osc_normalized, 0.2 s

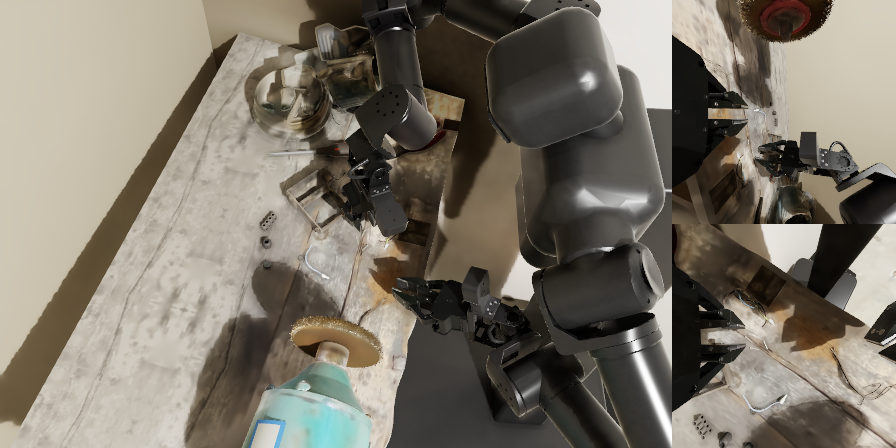R 313 -92 39, 0 0 -100, 90 44 0, 24. L 236 81 78, 89 -41 -21, -42 -91 -1, 16. Camera 309 636 1149, 5 -54 -84, -100 -8 0

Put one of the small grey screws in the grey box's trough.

[-0.002, 0.005, -0.001, 0.001, 0.003, -0.008, 0.57, 0.000, 0.000, 0.000, 0.000, 0.000, 0.000, 0.70]
